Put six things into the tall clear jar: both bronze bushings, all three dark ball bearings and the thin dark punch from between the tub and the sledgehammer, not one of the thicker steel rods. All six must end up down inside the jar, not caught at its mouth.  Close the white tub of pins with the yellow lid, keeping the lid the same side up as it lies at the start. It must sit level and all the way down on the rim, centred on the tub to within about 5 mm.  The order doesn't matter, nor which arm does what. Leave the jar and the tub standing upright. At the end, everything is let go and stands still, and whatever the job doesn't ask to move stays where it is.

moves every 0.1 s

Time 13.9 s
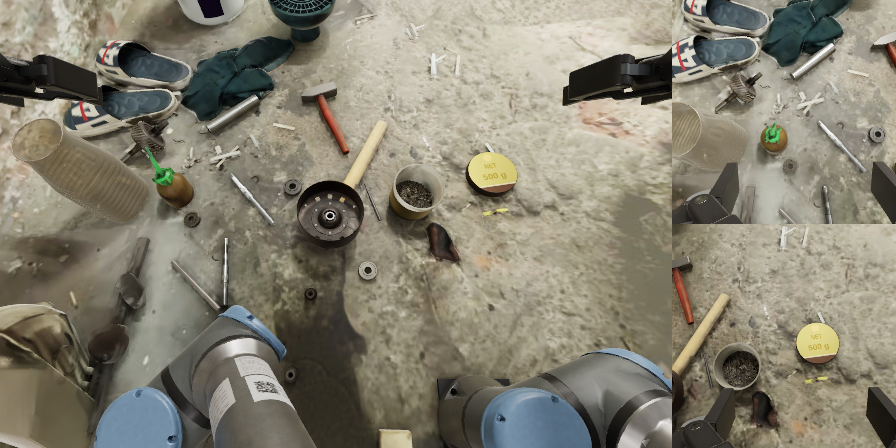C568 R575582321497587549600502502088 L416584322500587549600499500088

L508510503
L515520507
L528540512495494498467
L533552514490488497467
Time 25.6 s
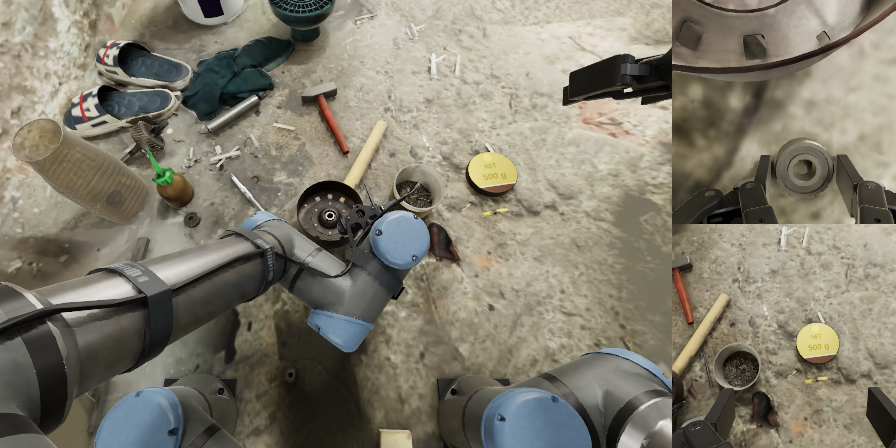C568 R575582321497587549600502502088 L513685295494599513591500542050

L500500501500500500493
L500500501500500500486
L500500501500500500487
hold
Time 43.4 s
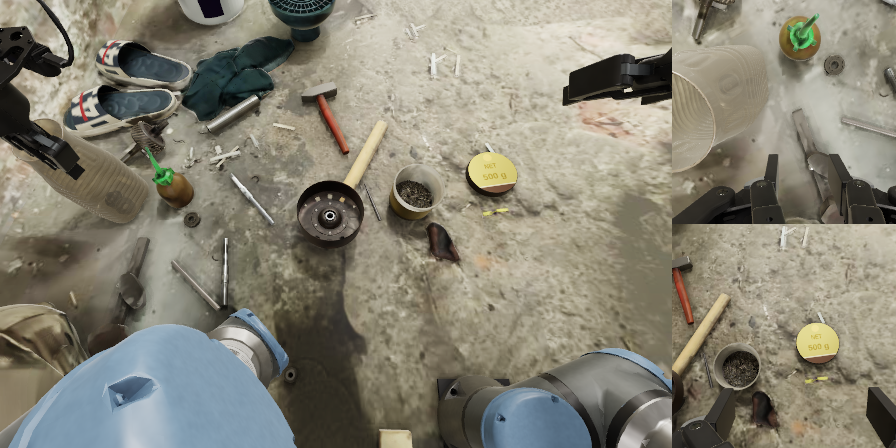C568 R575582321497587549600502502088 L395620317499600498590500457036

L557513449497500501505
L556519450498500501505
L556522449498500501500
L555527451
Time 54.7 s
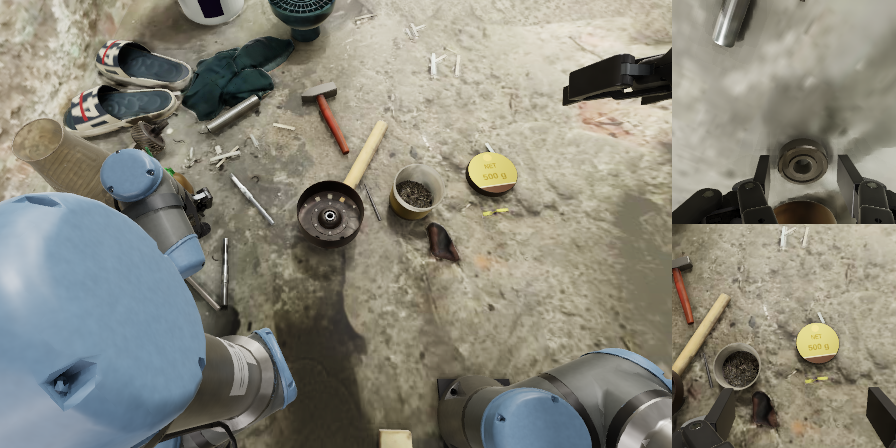C568 R575582321497587549600502502088 L415683326487597521415500447041

L500500500500500500460
L500500500500500500466
L500500500500500500466
L500500500500500500466
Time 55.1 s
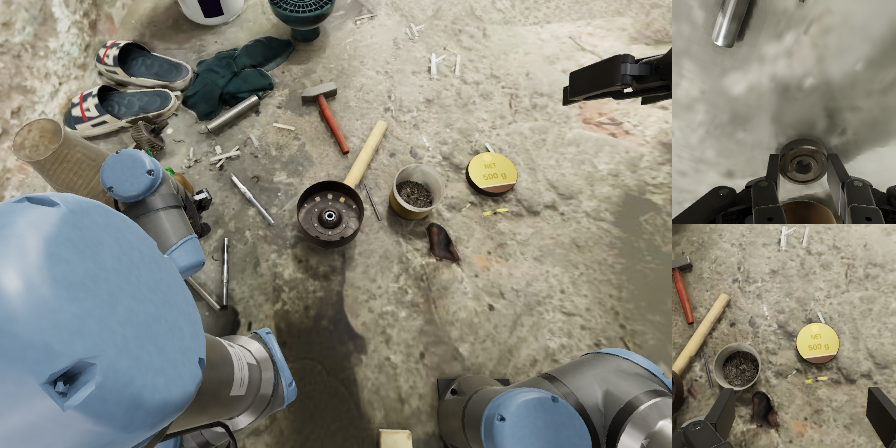C568 R575582321497587549600502502088 L415683326487597521415500447035

L502485498
L503471495
L502445496499499499490
L501433498498497498490
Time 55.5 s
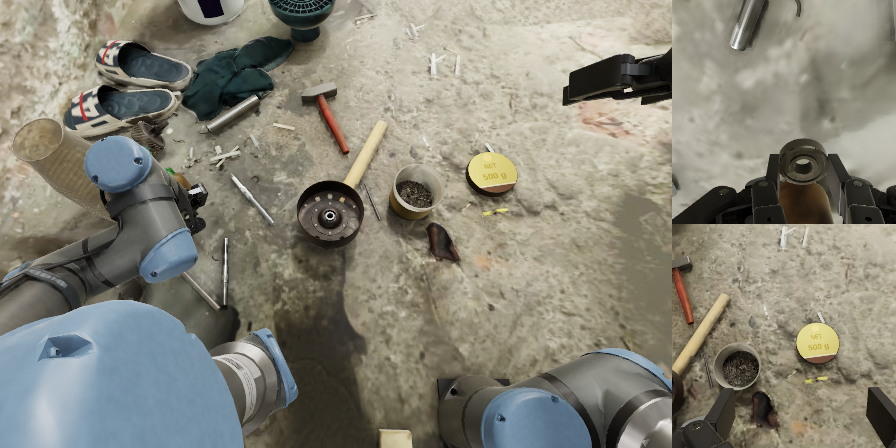C568 R575582321497587549600502502088 L416671324488597519415500447035

L496422502497495498490
L493423503496495497490
L485423505495495497490
L479424507496494496490
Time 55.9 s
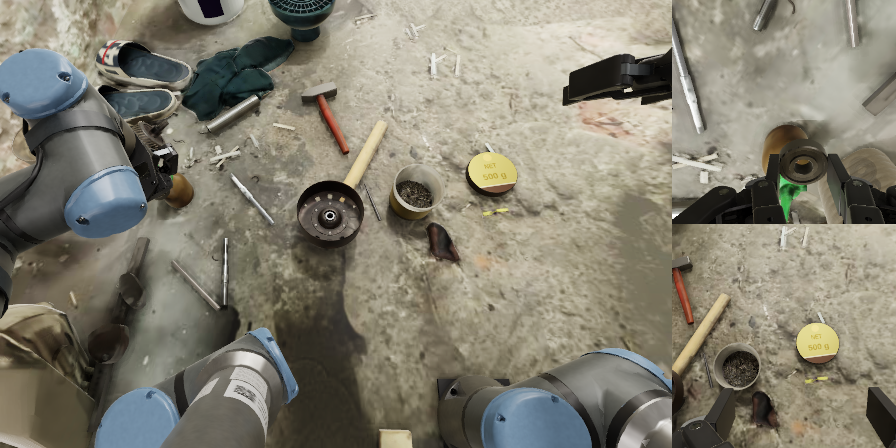C568 R575582321497587549600502502088 L413644326491599513419500441035

L466432511496493496490
L457438514495493496490
L444452517494493496490
L438461520494493495490
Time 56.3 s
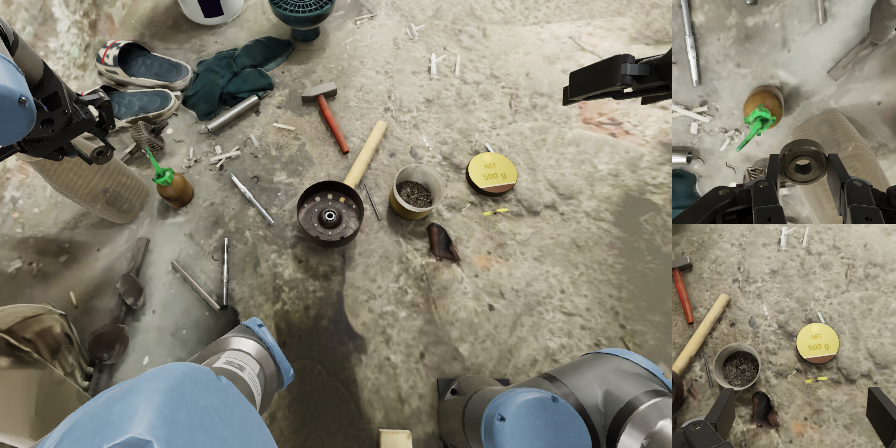C568 R575582321497587549600502502088 L396622331496600506425500434035

L432476521495494496490
L432484522496495496490
L445496517497497498490
L457502513498498498490
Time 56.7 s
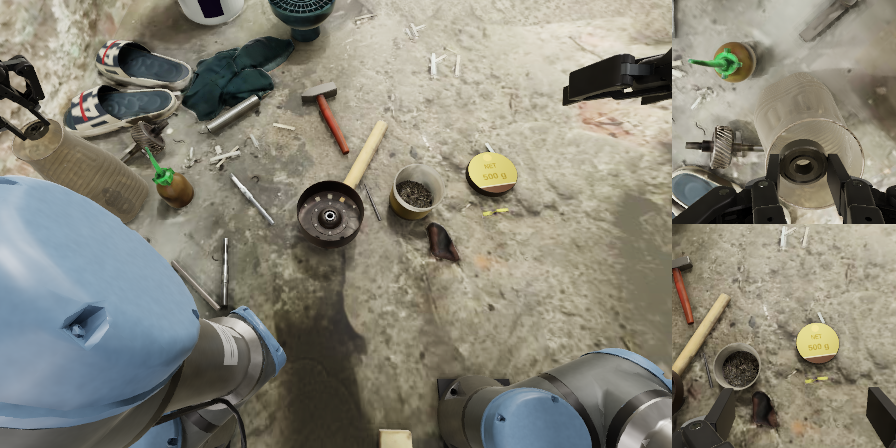C568 R575582321497587549600502502088 L374617338500600501429500430035

L480504507
L490501503
hold
hold
L500506501
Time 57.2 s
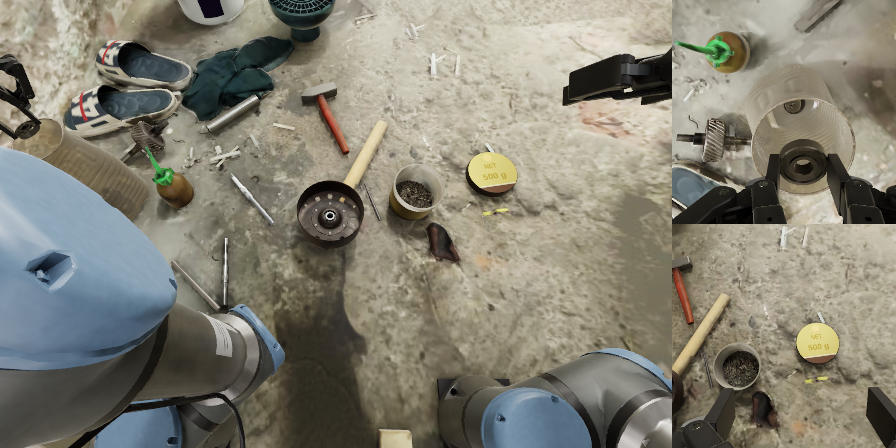C568 R575582321497587549600502502088 L370618339500600500429500430035

L500513501
L500512500500500501514
L501505500500500501512
L501500500500500500512
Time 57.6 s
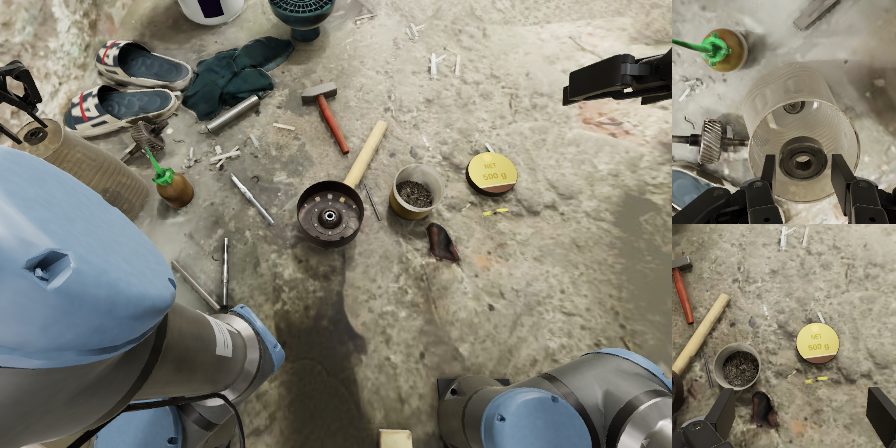C568 R575582321497587549600502502088 L370621339500600500429500430043

L501500500500500500506
hold
hold
hold
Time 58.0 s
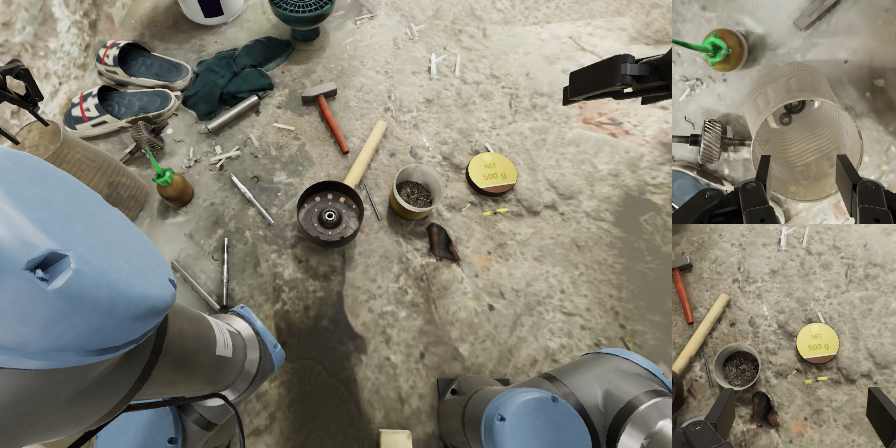C568 R575582321497587549600502502088 L370621339500600500429500430046

hold
L509495500499500499500
L517490501
L538489503497502498500
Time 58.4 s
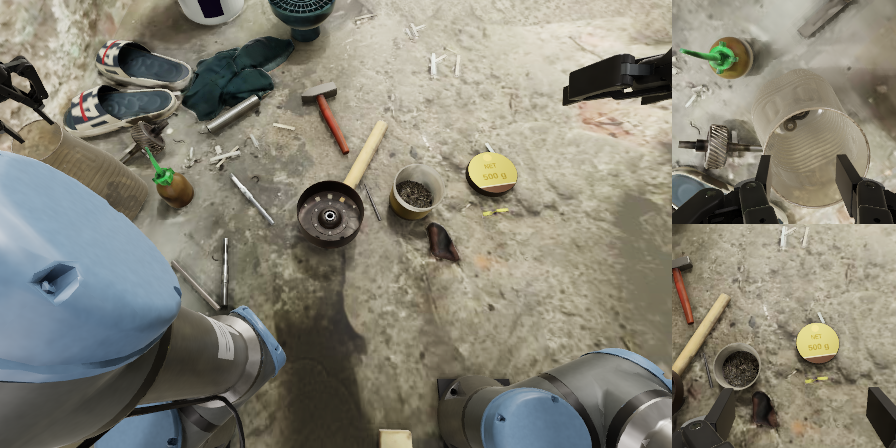C568 R575582321497587549600502502088 L374620339501600499429500430046

L553493504495503498500
L569497504493504496500
L572498504492504496500
L575501505492505496478
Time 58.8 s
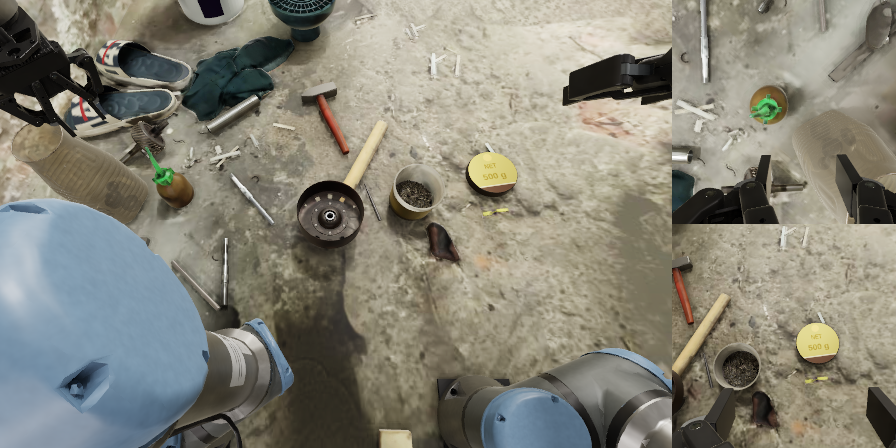C568 R575582321497587549600502502088 L395619340505599491426498433046

L575503506492505496478
L573512505493504496480
L572518505493504496500
L570528504493504497500
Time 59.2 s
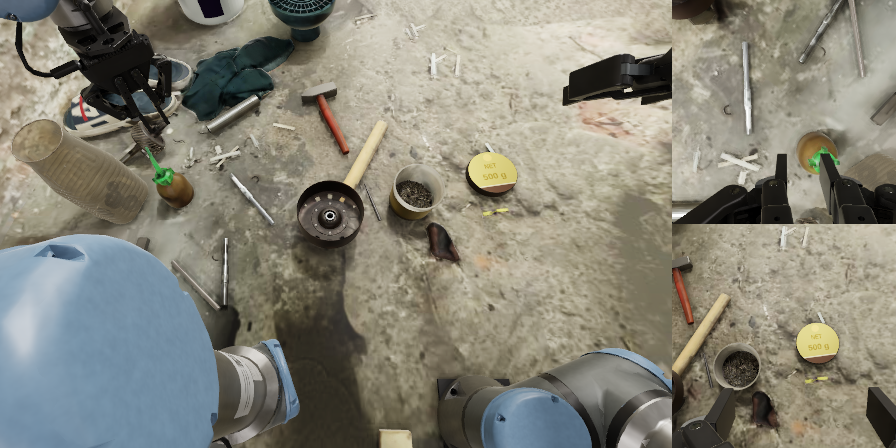C568 R575582321497587549600502502088 L425623342509598481422495438024

L569533504493504497500
L567536504492504496500
L567536504491505495500
L567536504490505494500
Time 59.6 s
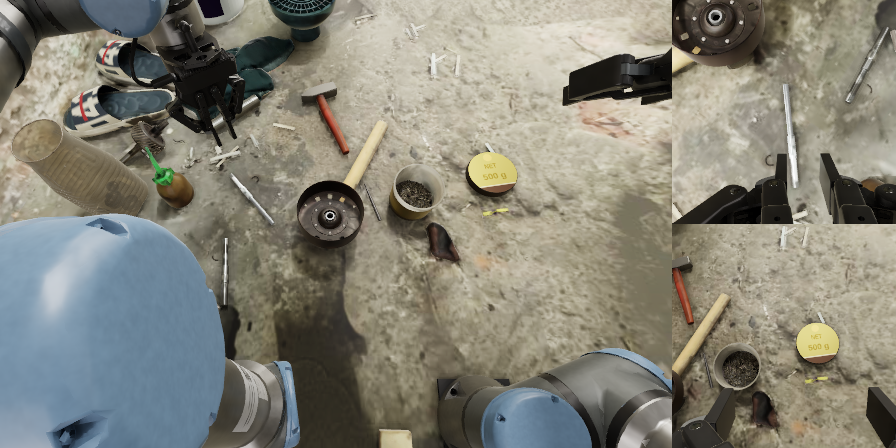C568 R575582321497587549600502502088 L450635344513594470418493443024

L567535504490505495500
L567536504491505495500
L567536504491505495500
L567536505492505495500
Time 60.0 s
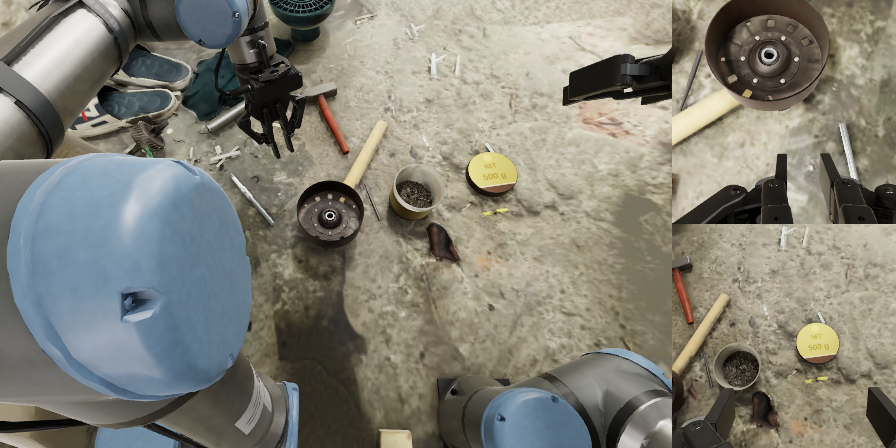C568 R575582321497587549600502502088 L475648345517589458414493450024

L567536505491505496500
L567536504492505496500
L567536504492504496500
L565535504492504496500
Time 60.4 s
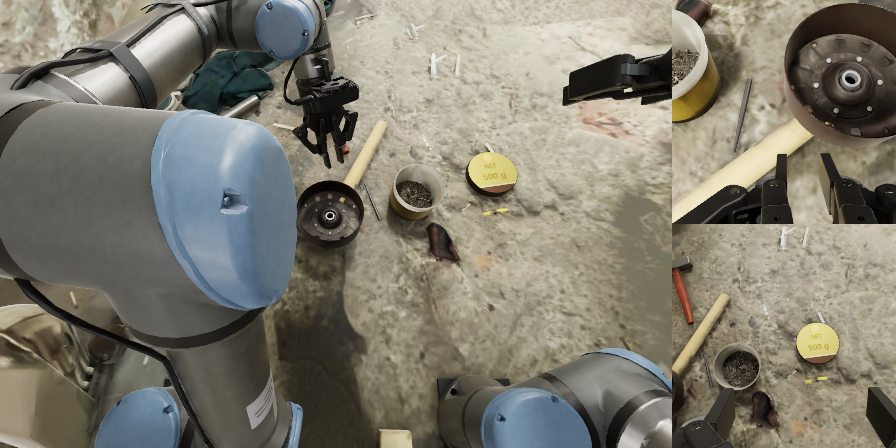C568 R575582321497587549600502502088 L496660346518584449411493455024

L562533504492504496500
L546528500494503497500
L532524497496502498500
L516523490
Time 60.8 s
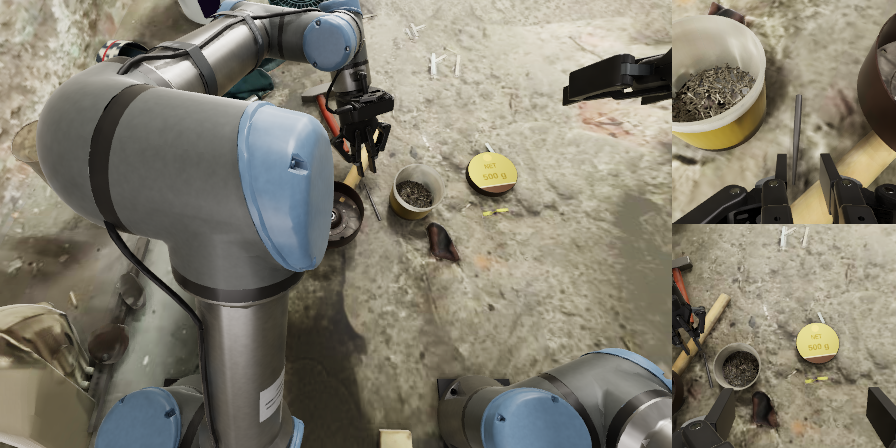C568 R575582321497587549600502502088 L515671346520579442409493459024

L511525486
L504517488
L502507495
hold
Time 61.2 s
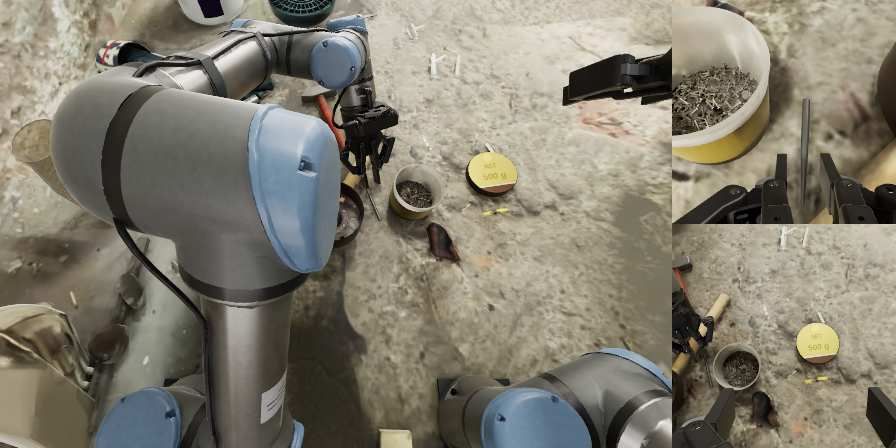C568 R575582321497587549600502502088 L517676343520579442409493460024

hold
L501506493501500500490
L503512486502501500490
L504516480503501501491
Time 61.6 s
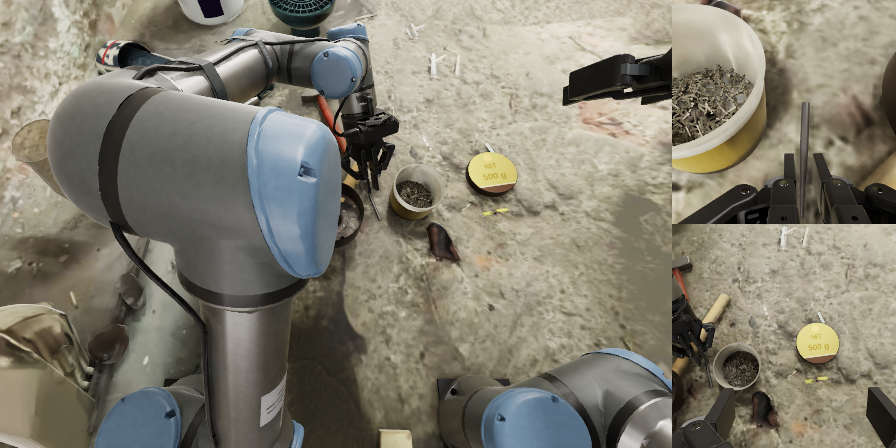C568 R575582321497587549600502502088 L518679340519580443409493460014

L505514481503501501500
L503511486
L502507492
L501505497
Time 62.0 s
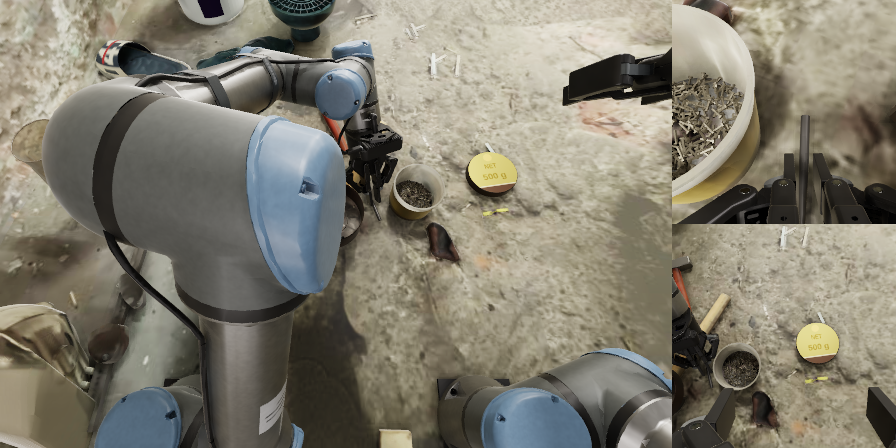C568 R575582321497587549600502502088 L519683335518581444409493460014

L501505497
L500504499
L500502499
hold
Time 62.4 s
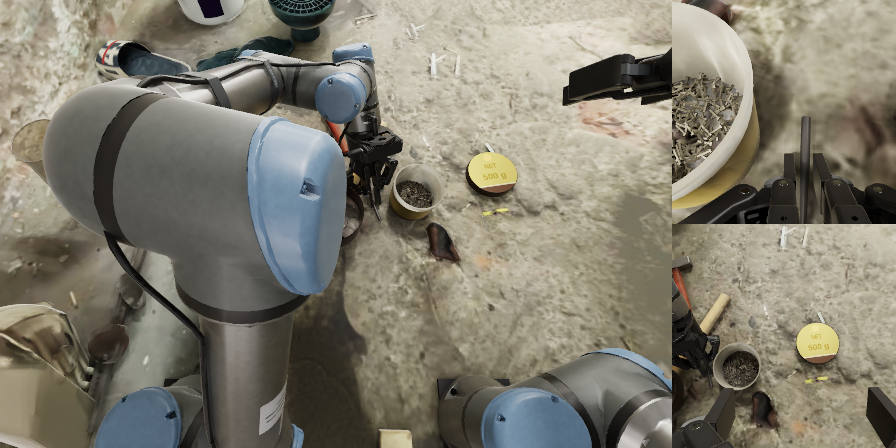C568 R575582321497587549600502502088 L519684335518581444409493460014

hold
L500501500500500500486
L500501500500500500486
L500501500500500500487
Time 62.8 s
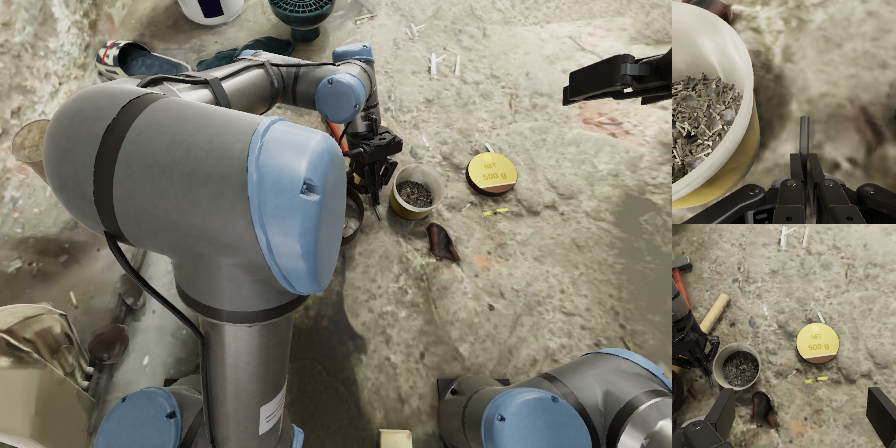C568 R575582321497587549600502502088 L519684335518581444408493460006

L500501500500500500494
L500500500500500500494
L500500500500500500494
L500486500
L500472500
L500452501
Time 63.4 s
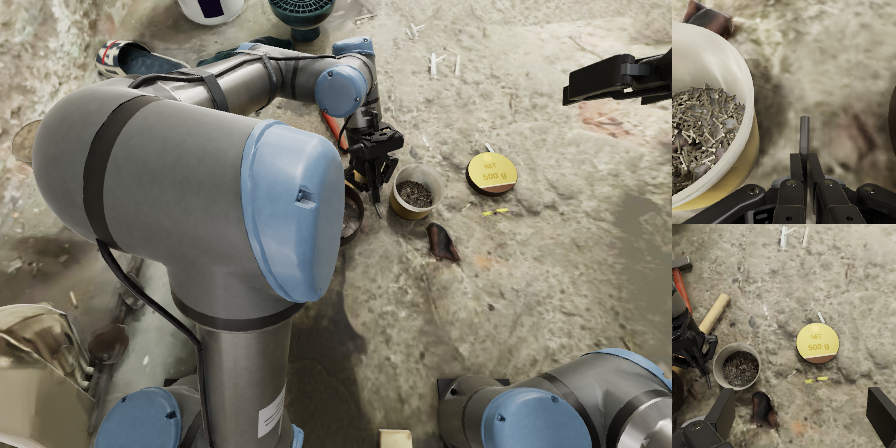C568 R575582321497587549600502502088 L519678334518581444409493460006

L500443501
L499442501
L497447502
L480452502501500501494
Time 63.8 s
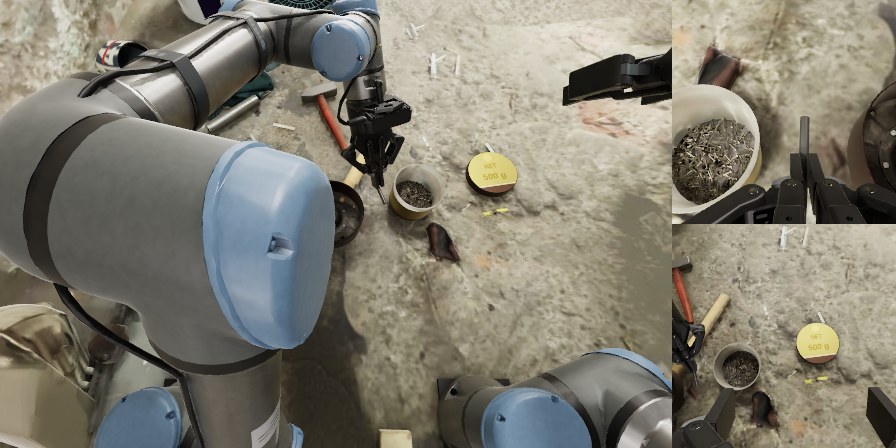C568 R575582321497587549600502502088 L519661334518581444408493460006

L463452503502499501494
L444455503509495506495
L437458503515491511495
L431463502517489513495
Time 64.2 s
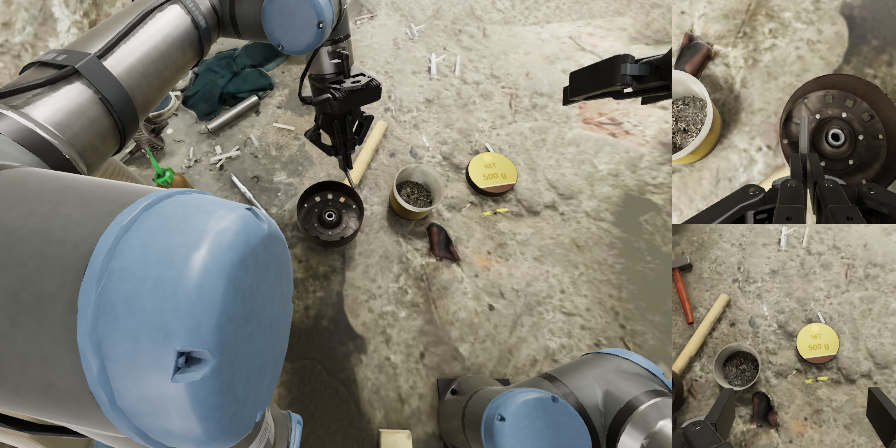C568 R575582321497587549600502502088 L499644335514588455412490453006

L430464502516490512495
L428466502514491510495
L428467502514491511495
L428468503513491510495
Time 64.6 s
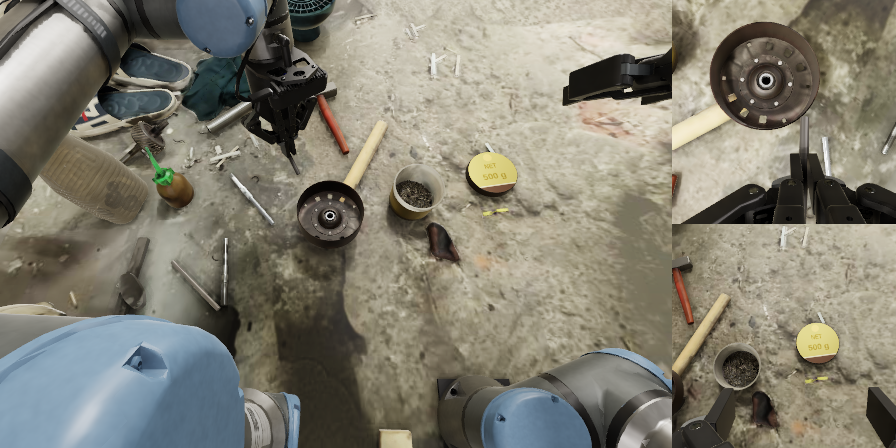C568 R575582321497587549600502502088 L473632336505596472420487441006

L429468502513491510495
L428467502513492510495
L428467501514492510495
L427469501514492510495
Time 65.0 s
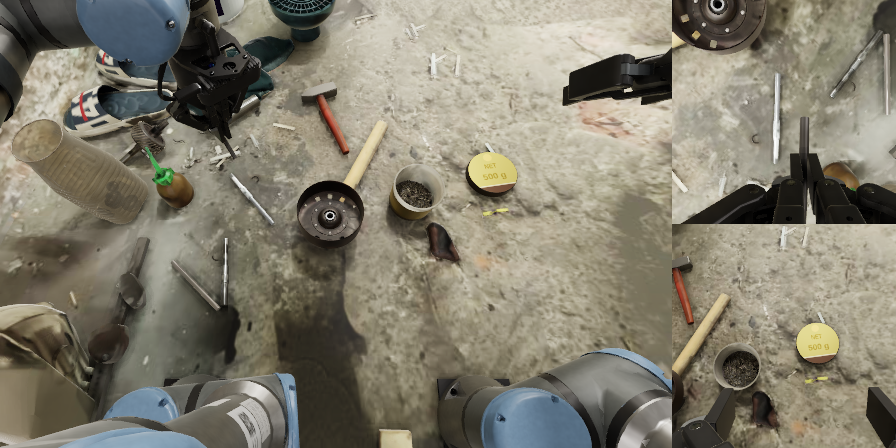C568 R575582321497587549600502502088 L450622336496599486427488432006

L427472501514491510495
L425476502513491511495
L424478502513491511495
L423483501512492510495
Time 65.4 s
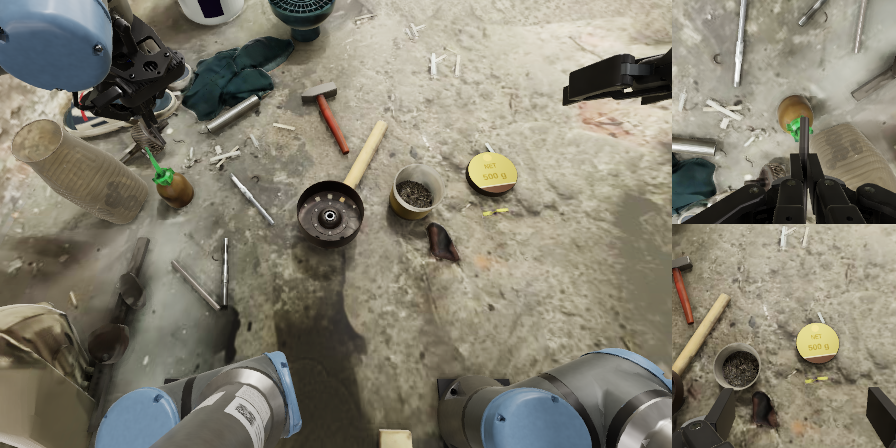C568 R575582321497587549600502502088 L420612337482598504438492422006

L423486500511493508495
L422491500510494508495
L422493501510494507495
L425498501509494507495
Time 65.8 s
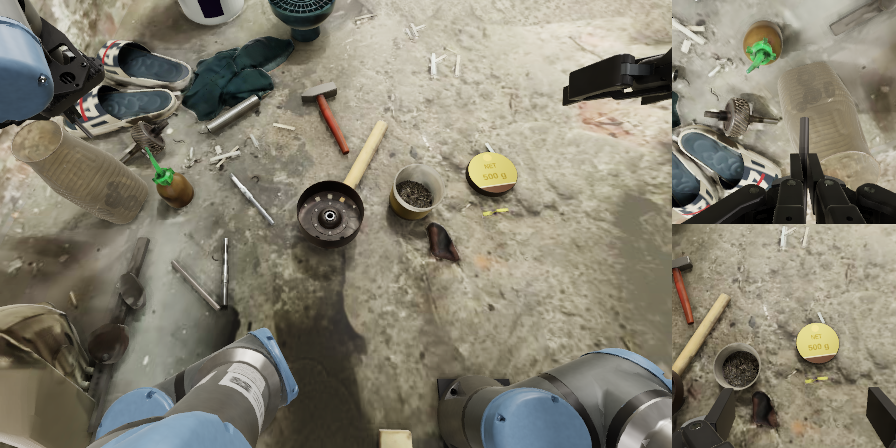C568 R575582321497587549600502502088 L392609337472595514445496416006

L428500500508495506495
L444502500506496505495
L457502500505497504495
L480501500503498502495
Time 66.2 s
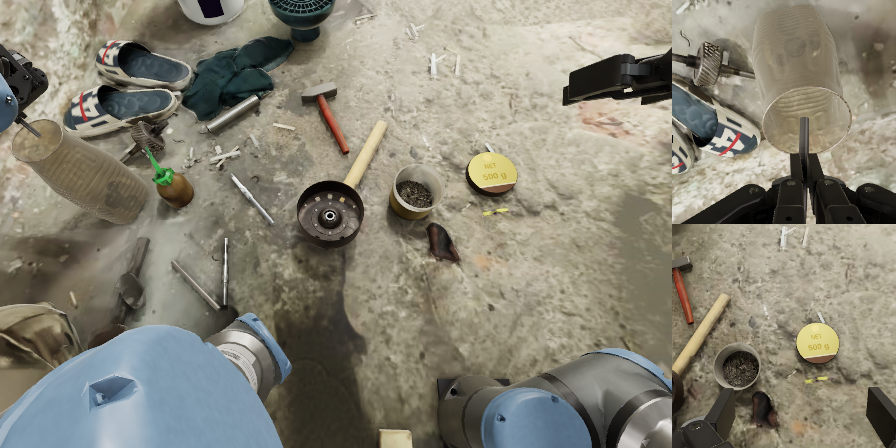C568 R575582321497587549600502502088 L372610338465592520449500414006

L491501499
hold
hold
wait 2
L500509499
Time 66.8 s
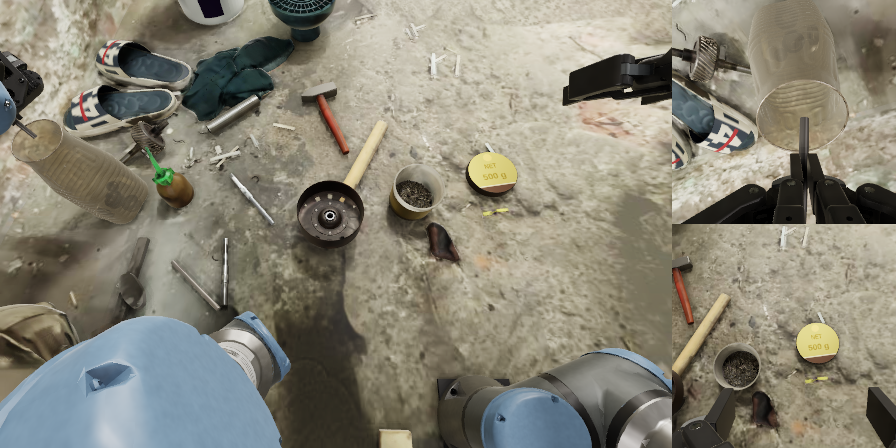C568 R575582321497587549600502502088 L371610337465591520450500413006

L501520499
L501532498
L501537498
L501535498
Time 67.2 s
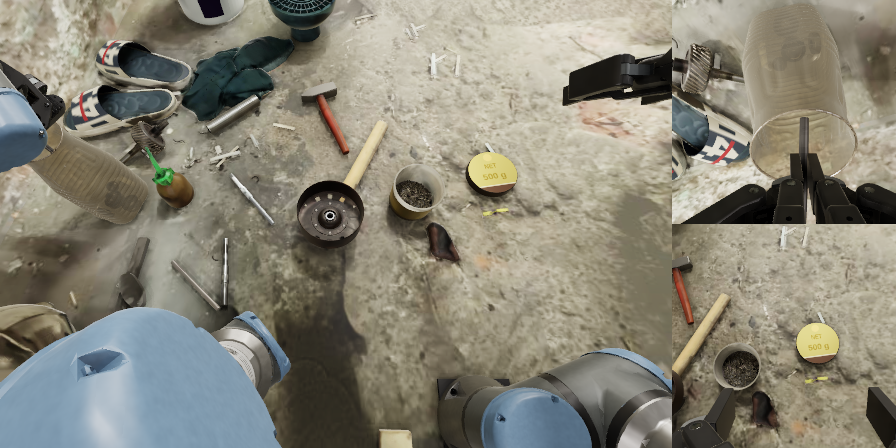C568 R575582321497587549600502502088 L372621337465591521450500413006

L501530499
L500517500499500500514
L500507500499500500514
L500500500500500500514
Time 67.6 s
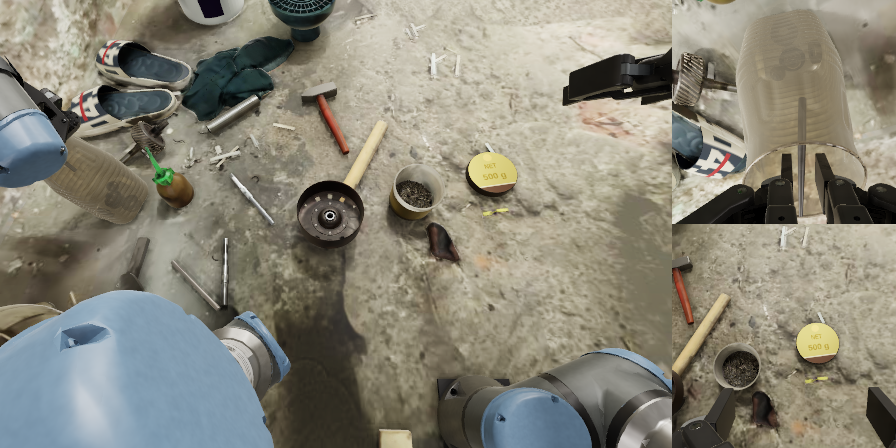C568 R575582321497587549600502502088 L372627336465592520450500413019

hold
hold
hold
hold
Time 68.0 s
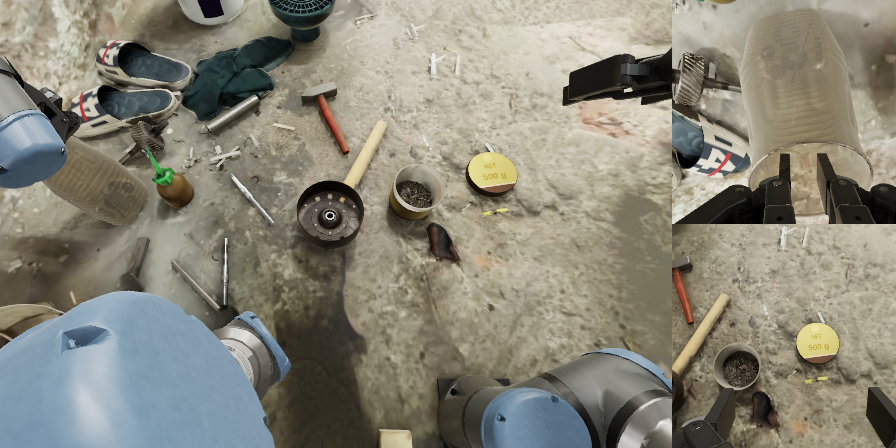C568 R575582321497587549600502502088 L372627337465591520450500413020

R507511506499497500500 L500487500
R514521511499495499500 L500473500
R521533517498492499500 L508471502499500500500
R521536518498490498500 L516479502
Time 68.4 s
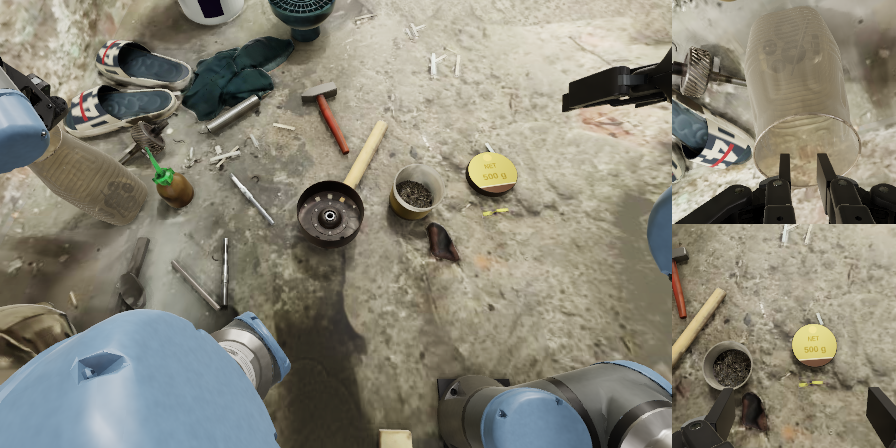C568 R579590326495588548600501510088 L373620337465592520450499413020

R522541518497488498460 L536494505498500497500
R520542517497488498460 L549501507498500496500
R518544515497487498460 L566508510497500495500
R516544513497487498476 L571509511497500495500
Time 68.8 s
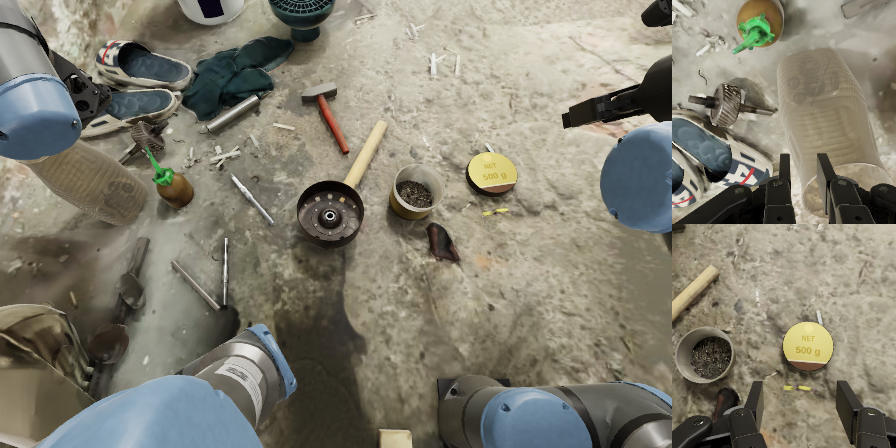C568 R587605332490590543597499525049 L392620339470594517450499413020

R515545511497488498492 L575510511497500494500
R514546511498490499500 L575511512497500494500
R514546511497488499500 L575510511497501494500
R514546511497484498500 L575510511497501494500
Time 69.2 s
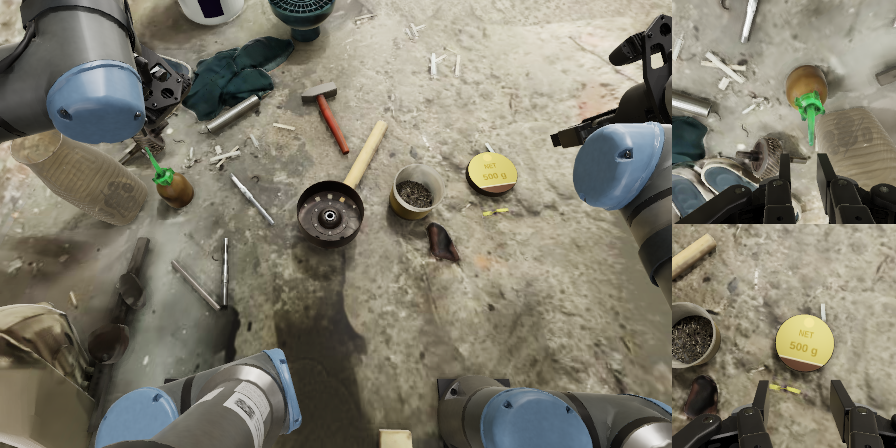C568 R592622336485591538592498540044 L419624343477596513450500414020

R514546511496481497500 L575510511496500494500
R513546510496481497500 L576511511496500494500
R513546510496483498500 L576511511496500494500
R514545511496484498500 L576512511497500494500
